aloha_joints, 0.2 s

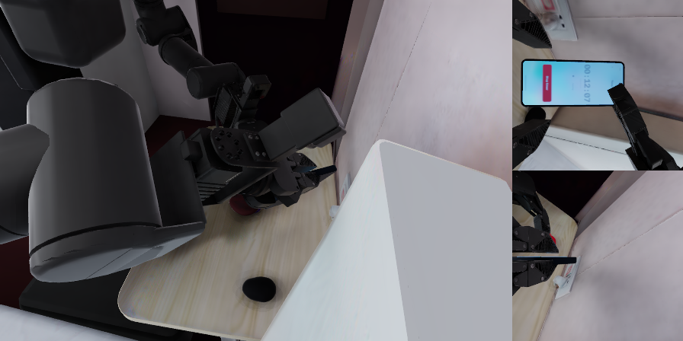R joints -2 -54 7 -118 -77 52 7, 442 -155 218, 44 69 -57, 54 -71 -45, 11. L joints 5 17 -38 -103 15 12 -8, 391 -107 133, 63 -74 -25, -71 -67 20, 97. Camera 427 -499 553, -15 70 -69, 98 22 0
[0.092, 0.291, -0.667, -1.798, 0.267, 0.206, -0.146, 0.90, -0.037, -0.935, 0.115, -2.063, -1.342, 0.899, 0.121, 0.10]

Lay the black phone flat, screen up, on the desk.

[0.051, 0.283, -0.704, -1.724, 0.281, 0.143, -0.131, 0.90, -0.037, -0.935, 0.115, -2.063, -1.342, 0.899, 0.121, 0.00]
